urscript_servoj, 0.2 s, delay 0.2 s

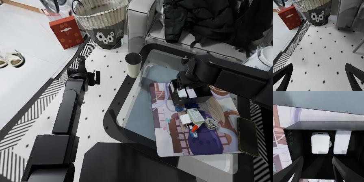R joints -50 39 78 -92 -70 -42 74, 528 -214 80, -3 0 -100, 17 -99 -1, 55. L joints 6 -8 1 86 0 0 -36, 611 279 72, 83 11 -54, 3 -99 -15, 99. Torso joints 200. Base. Camera 216 23 581, 50 0 -87, 2 -100 2
servoj([-0.8649, 0.6774, 1.3549, -1.6071, -1.2267, -0.7366, 1.2950]) # right
rq_move(116) # right
servoj([0.1110, -0.1456, 0.0198, 1.4990, -0.0077, -0.0073, -0.6199]) # left
rq_move(2) # left
set_torso([0.200])
set_base([0.000, 0.000, 0.0000])

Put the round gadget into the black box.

servoj([-0.9589, 0.8279, 1.4294, -1.7824, -1.2712, -0.6141, 1.2985]) # right
rq_move(85) # right
set_base([0.000, 0.000, 0.0002])
